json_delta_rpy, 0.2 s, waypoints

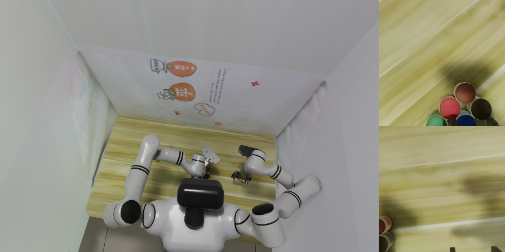R 223 -234 112, -1 0 -100, -18 -98 0, 56. L 245 -37 62, 10 -10 -99, -71 -71 1, 49. Camera -45 16 1280, 43 2 -90, 6 -100 0

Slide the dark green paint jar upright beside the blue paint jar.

{"right": {"position": {"x": 0.2, "y": -0.3, "z": -0.1}, "rotation": {"roll": -0.1, "pitch": 0.0, "yaw": 0.0}, "grip": 0.88}, "left": {"position": {"x": -11.6, "y": 15.7, "z": -0.2}, "rotation": {"roll": 0.2, "pitch": -0.2, "yaw": -0.1}, "grip": 0.78}}
